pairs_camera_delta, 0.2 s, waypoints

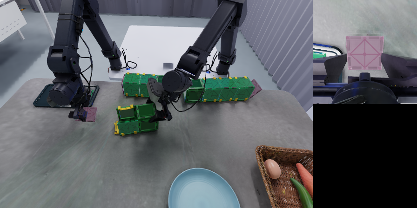R -295 39 679, -9 68 73, 12 73 -67, 70. L -28 30 635, -67 59 45, 19 72 -67, 81. Camera 560, 1 -69 -73

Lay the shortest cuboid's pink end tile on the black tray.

R: position x=-16 y=-15 z=+9 rotation rx=-0.6 ry=+0.9 rz=-0.3 grip=-21 | L: position x=+1 y=+2 z=-1 rotation rx=-0.1 ry=-0.1 rz=-0.4 grip=-32
